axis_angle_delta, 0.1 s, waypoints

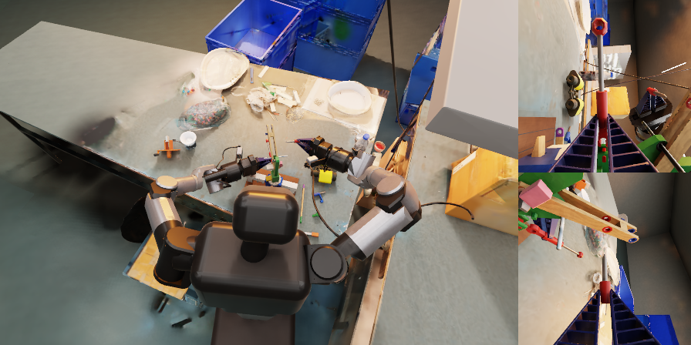R 539 -147 242, 49 83 -25, 37 6 93, 13. L 509 -34 132, 49 -87 -1, 0 -1 100, 13. Camera -172 -22 1221, 49 3 -87, 8 -100 1

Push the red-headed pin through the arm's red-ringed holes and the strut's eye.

right position: 0.5 1.3 0.4; rotation: -0.58 -0.24 0.78 3.6; gripper: 0.0
left position: 0.0 0.0 -0.1; rotation: 0.78 -0.44 0.44 0.2; gripper: 0.0
